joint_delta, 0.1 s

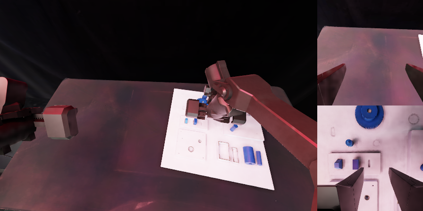R joints 11 117 96 -55 5 19, 444 -186 86, 27 -5 -96, -16 -99 1, 36. L joints -1 69 73 -45 0 0, 348 246 273, 75 -2 -66, -1 -100 1, 86. Camera 185 -16 545, 56 4 -83, 3 -100 -3

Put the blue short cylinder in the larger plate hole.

R495490496498499495497
